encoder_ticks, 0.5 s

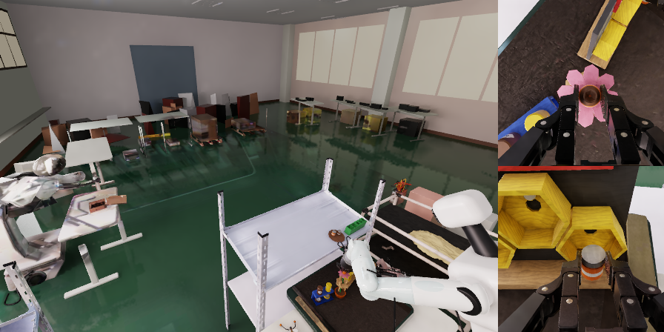R joints 34 -79 -33 38 25 -26 -90, 550 -141 85, 89 23 -39, 25 -97 0, 23. L joints -92 60 65 -76 -71 -70 97, 522 90 222, 32 -35 -88, -74 -68 1, 21. Camera -117 1122 1421, 79 -45 -42, -49 -87 0
2435,1148,1674,2482,2336,1751,1021,23,1000,2731,2782,1188,1241,1256,3156,21

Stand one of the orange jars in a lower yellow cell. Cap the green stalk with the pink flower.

2502,1121,1643,2377,2327,1720,1055,0,1024,2739,2784,1214,1250,1283,3174,0
